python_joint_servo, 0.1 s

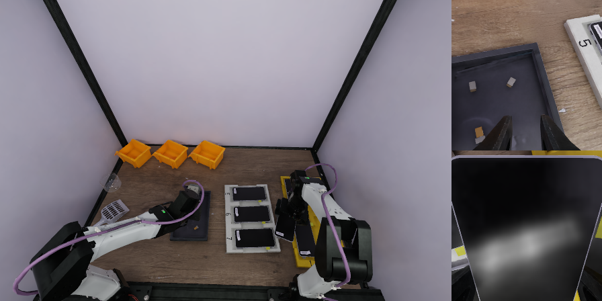R joints -4 93 64 -62 -4 15, 270 -309 77, -2 7 -100, -34 -94 -6, 76. L joints -44 87 47 -8 -17 -27, 314 77 98, 66 -22 -71, -22 -97 10, 21. Camera -83 -48 859, 69 0 -73, 2 -100 1
right.servo_j([-0.063, 1.620, 1.108, -1.074, -0.077, 0.270])
right.gripper.move(0.076)
left.servo_j([-0.771, 1.513, 0.814, -0.140, -0.293, -0.467])
left.gripper.move(0.021)

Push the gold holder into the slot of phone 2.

right.servo_j([-0.199, 1.580, 1.084, -1.043, 0.023, 0.036])
right.gripper.move(0.035)
left.servo_j([-0.770, 1.531, 0.755, -0.144, -0.360, -0.539])
left.gripper.move(0.022)
